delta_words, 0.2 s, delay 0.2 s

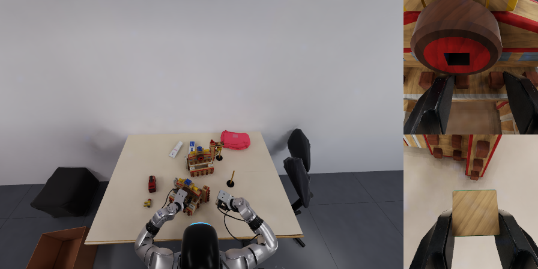R 106 914 350, -60 73 33, 43 -7 90, 31. L -76 910 385, 45 51 73, 85 0 -53, 45. Camera 1004, 0 72 70, 100 -1 0

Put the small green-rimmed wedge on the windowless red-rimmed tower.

R left 14 down 10 away 16 tipnear 2 cw 5 tipleft 2 close 31 L right 0 tipaway 0 close 45
